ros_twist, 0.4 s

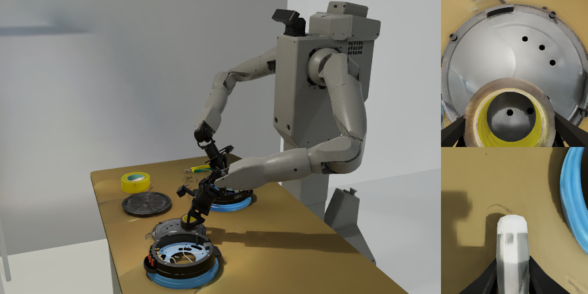R 365 -128 39, -38 41 -83, 74 68 -1, 26. L 658 294 58, 45 -27 -85, -48 -88 2, 66. Camera 1059 1696 882, -33 -88 -34, -94 35 0

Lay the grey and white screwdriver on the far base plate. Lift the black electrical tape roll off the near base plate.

right_twist: {linear: {x: 0.268, y: -0.018, z: 0.033}, angular: {x: -0.03, y: 0.01, z: -0.82}}
right_gripper: {position: 0.000}
left_twist: {linear: {x: -0.024, y: -0.067, z: 0.133}, angular: {x: -0.65, y: -0.27, z: 0.09}}
left_gripper: {position: 0.024}
